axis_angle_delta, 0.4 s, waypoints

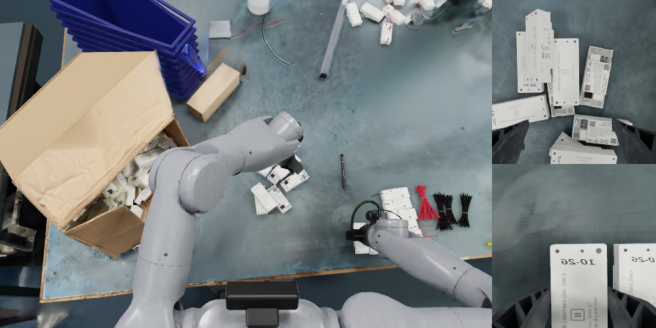R 263 -349 35, 21 0 -98, 0 -100 0, 38. L 456 -92 164, 11 -14 -98, -73 -69 1, 62. Camera 50 34 1220, 36 -1 -93, 0 -100 1

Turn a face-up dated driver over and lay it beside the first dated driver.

right position: -0.2 0.0 -1.2; rotation: 0.52 0.82 0.21 0.3; gripper: 2.2
left position: 0.3 0.4 0.0; rotation: 0.60 -0.79 0.12 0.7; gripper: 6.2
